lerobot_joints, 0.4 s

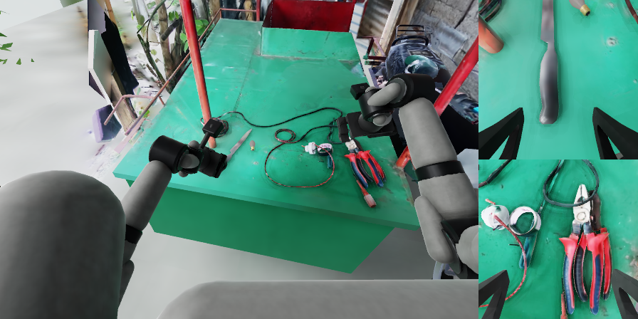R joints -17 21 2 -108 37 89 19, 588 -278 141, 49 -11 -87, 5 -99 15, 89. L joints -1 29 -12 -122 13 63 -18, 558 130 63, 57 -36 -74, -53 -85 0, 61. Torso joints 648. Base. Camera 66 58 578, 70 0 -72, 0 -100 -1
{"right_j1.pos": -17.0, "right_j2.pos": 21.2, "right_j3.pos": 2.4, "right_j4.pos": -108.3, "right_j5.pos": 37.0, "right_j6.pos": 89.0, "right_j7.pos": 19.2, "right_grip.pos": 99, "left_j1.pos": -1.1, "left_j2.pos": 28.9, "left_j3.pos": -12.3, "left_j4.pos": -122.2, "left_j5.pos": 13.4, "left_j6.pos": 62.9, "left_j7.pos": -17.7, "left_grip.pos": 67, "t1.pos": 647.8, "forward.pos": 0.0, "left.pos": 0.0, "turn_left.pos": 0.0}

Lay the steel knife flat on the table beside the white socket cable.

{"right_j1.pos": -17.0, "right_j2.pos": 21.2, "right_j3.pos": 2.4, "right_j4.pos": -108.3, "right_j5.pos": 37.0, "right_j6.pos": 89.0, "right_j7.pos": 19.2, "right_grip.pos": 99, "left_j1.pos": -1.1, "left_j2.pos": 28.9, "left_j3.pos": -12.3, "left_j4.pos": -122.2, "left_j5.pos": 13.4, "left_j6.pos": 62.9, "left_j7.pos": -17.7, "left_grip.pos": 67, "t1.pos": 647.8, "forward.pos": 17.1, "left.pos": -10.5, "turn_left.pos": 0.6}
